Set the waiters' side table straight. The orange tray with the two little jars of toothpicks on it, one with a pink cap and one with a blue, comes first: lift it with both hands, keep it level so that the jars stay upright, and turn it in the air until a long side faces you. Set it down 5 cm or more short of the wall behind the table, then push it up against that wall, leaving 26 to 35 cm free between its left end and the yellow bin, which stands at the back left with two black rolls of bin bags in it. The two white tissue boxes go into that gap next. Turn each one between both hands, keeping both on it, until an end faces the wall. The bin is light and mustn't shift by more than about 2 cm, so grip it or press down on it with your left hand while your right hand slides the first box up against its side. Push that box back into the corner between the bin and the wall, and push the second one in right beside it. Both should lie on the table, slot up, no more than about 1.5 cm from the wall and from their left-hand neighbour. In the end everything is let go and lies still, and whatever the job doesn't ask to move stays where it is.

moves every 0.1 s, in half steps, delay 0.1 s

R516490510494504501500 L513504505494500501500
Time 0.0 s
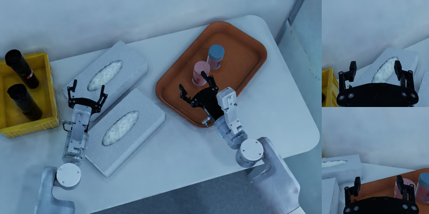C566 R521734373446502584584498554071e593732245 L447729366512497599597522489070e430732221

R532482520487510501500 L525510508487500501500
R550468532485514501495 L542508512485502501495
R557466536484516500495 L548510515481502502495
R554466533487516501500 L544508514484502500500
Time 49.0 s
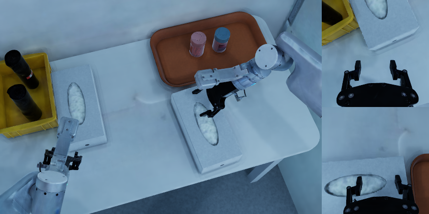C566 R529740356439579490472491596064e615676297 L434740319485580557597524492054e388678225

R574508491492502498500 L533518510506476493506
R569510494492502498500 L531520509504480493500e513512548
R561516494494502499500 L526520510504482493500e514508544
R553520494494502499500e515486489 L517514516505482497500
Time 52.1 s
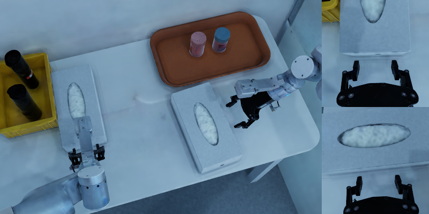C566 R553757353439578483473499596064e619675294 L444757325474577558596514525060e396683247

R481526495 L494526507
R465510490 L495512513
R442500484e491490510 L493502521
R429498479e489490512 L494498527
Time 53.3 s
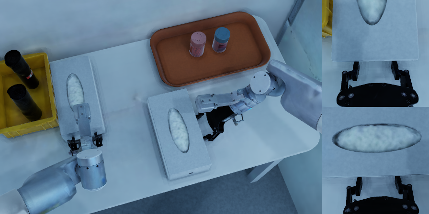C566 R525762344440578483473500596064e612677299 L440761339473578557596514525060e400680254

R428494481 L491496539e511486521
R435492481 L488494534
R435494481 L489498528
R428496481 L493500529
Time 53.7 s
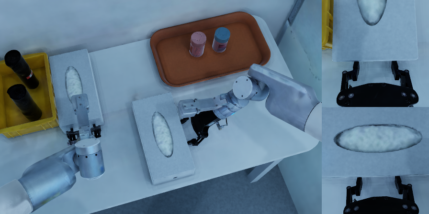C566 R514762341440578483474500596064e608678302 L439761345473578557596514525060e402679257

R433494478 L494496527
R436494477 L495496521
R429496477 L495496519
R439494480e473520510 L497496514
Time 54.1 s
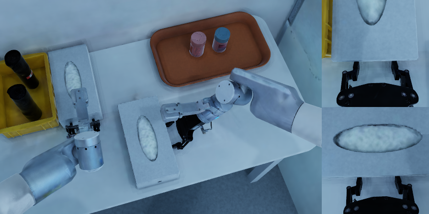C566 R502761338440578484474500596064e603680304 L438761349473578557596514525060e403679259

R459494484e483518504 L497496512
R472498489 L499498514
R481498492 L498496510e504490509
R489496495 L498494508e503490507
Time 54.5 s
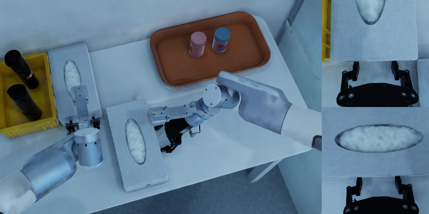C566 R497761336440578483473500596064e600682305 L438762350474578556596514525060e404678260

R504474501 L499474494
R515454506 L503454480
R516428512 L505430479
R510416511 L505414487
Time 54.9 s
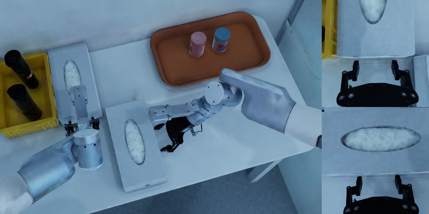C566 R499754336440578482473501596064e602679305 L438754347473578556596515526060e402675259

R501442506 L502438500
R497476505 L501476504
R498496500
hold
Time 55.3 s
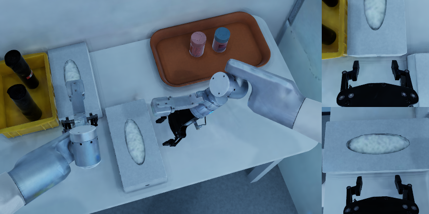C566 R499747336439578483472500596064e605676304 L438747347473577558596514525060e400672257

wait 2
R496484493498508500500 L499498498
R495472485494516499500 L497496495
R491458475492524500500 L494490492
R491450469490532500500 L492486492
R491456461490534500500 L489486493500500500505e493476494
